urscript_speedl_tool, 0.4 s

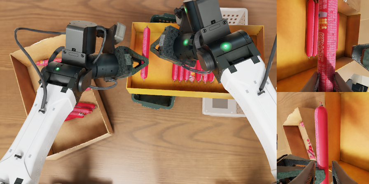R -10 631 248, -65 71 26, 72 69 -9, 21. L -48 657 222, 77 59 24, 61 -79 -1, 16. Camera 875, -9 97 22, 100 9 0

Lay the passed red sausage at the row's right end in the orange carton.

speedl(in_tool([0.000, 0.000, 0.000, 0.00, 0.00, 0.00]), a=5) # right
rq_move(202) # right
speedl(in_tool([0.001, -0.001, 0.001, 0.00, 0.00, 0.00]), a=5) # left
rq_move(229) # left
